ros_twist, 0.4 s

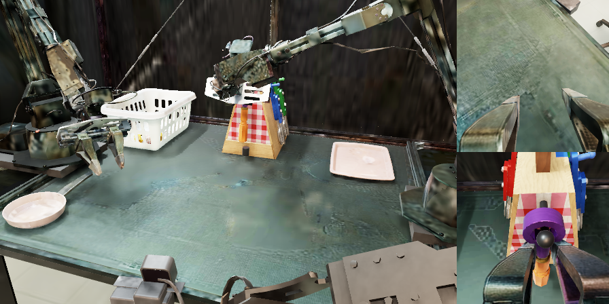R 167 9 169, 89 5 -46, 5 -100 -2, 13. L -130 213 90, -46 -65 -60, -85 52 9, 41. Camera -727 -251 432, 87 29 -40, 32 -95 0

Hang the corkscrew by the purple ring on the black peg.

right_twist: {linear: {x: 0.000, y: -0.001, z: -0.001}, angular: {x: 0.00, y: 0.00, z: 0.00}}
right_gripper: {position: 0.000}
left_twist: {linear: {x: 0.000, y: 0.000, z: 0.000}, angular: {x: 0.00, y: 0.00, z: 0.00}}
left_gripper: {position: 0.042}
